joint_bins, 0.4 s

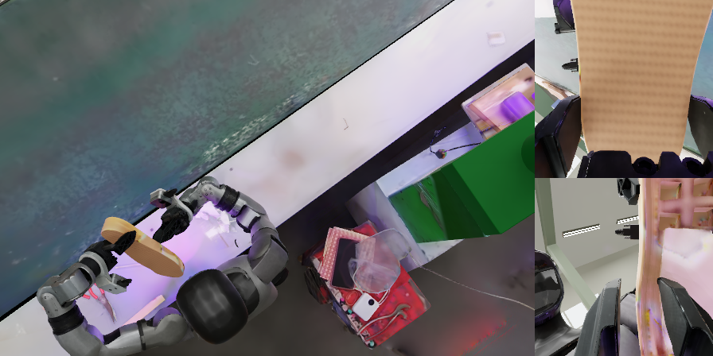R joints -44 -11 15 10 95 69 55, 190 50 267, -32 68 66, 24 73 -64, 26. L joints -118 86 -80 15 -31 -80 -72, 241 108 299, 26 -64 -73, 31 77 -56, 70. Camera 9 -138 1468, 13 -9 -99, -59 -81 0

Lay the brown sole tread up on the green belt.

128 100 133 143 90 123 189 126 132 133 129 127 132 131 131 141
